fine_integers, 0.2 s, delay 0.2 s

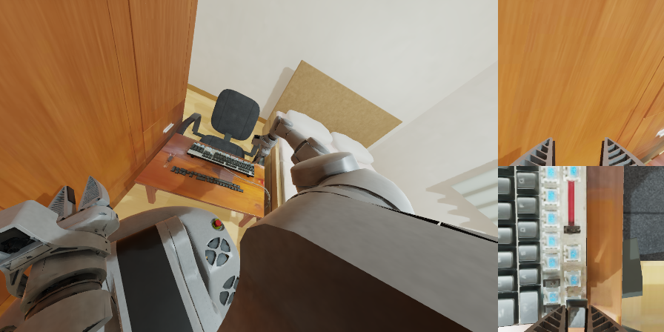R 407 -695 59, 6 -6 -100, 73 -68 9, 13. L 341 67 285, 93 -2 -36, 10 -95 30, 35. Base. Head -43 54. Camera 43 -22 687, 37 -64 -67, -56 -73 40
40721,-69482,5923,28073,12206,523,1332,34144,6707,28524,24112,3748,16522,3477,0,0,0,-7559,9495

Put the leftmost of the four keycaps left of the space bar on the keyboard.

40625,-69414,5309,28094,12203,532,998,34143,6702,28503,24108,3744,16517,3586,0,0,1,-7562,9482
